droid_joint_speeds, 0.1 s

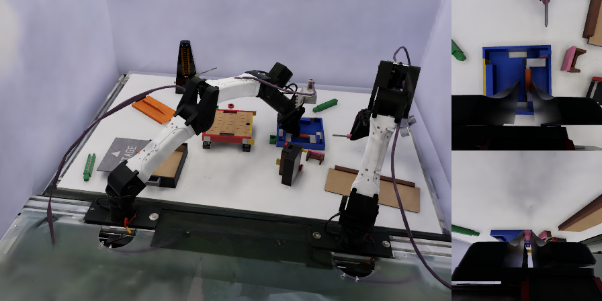R joints -15 124 100 -69 -10 74, 396 -347 56, 0 18 -98, -100 -1 0, 14. L joints -40 156 144 -38 36 37, 433 -165 35, 2 -77 -63, -100 -1 -2, 27. Camera -714 -79 863, 77 11 -63, 14 -99 0

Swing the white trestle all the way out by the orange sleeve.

[0.00, 0.00, 0.00, 0.00, 0.00, 0.00, 1.00, -0.01, 0.03, 0.06, 0.00, 0.00, -0.01, 0.71]
